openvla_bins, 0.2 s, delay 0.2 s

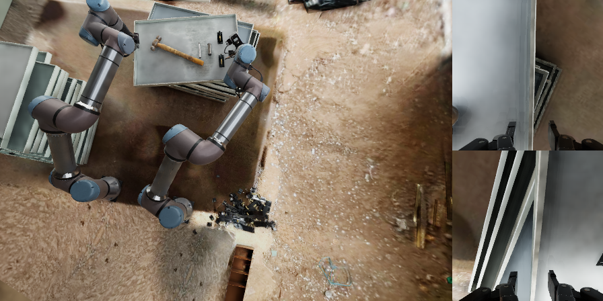R 77 -565 1061, -5 -50 87, -100 7 -2, 40. L -536 -606 1072, 0 2 100, -100 7 -1, 40. Camera 1211, 0 -13 -99

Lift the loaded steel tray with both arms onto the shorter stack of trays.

129 143 108 128 128 128 116 129 143 108 128 128 128 116
